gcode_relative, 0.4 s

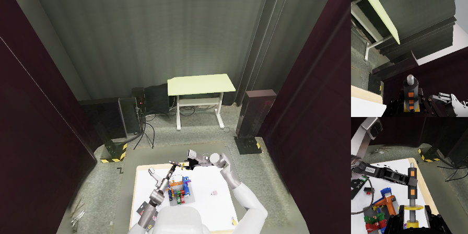R 497 -80 348, 29 73 -62, 95 -29 9, 37. L 519 -8 319, 86 -51 -1, -19 -33 93, 23. Camera -55 -9 1386, 71 -2 -71, -6 -100 -3

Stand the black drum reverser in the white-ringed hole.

T1 G91 G1 X0.0 Y0.0 Z0.0 A0.0 B0.0 C0.0 S38.3
T2 G91 G1 X-0.8 Y0.0 Z0.6 A0.0 B0.0 C0.0 S0.0
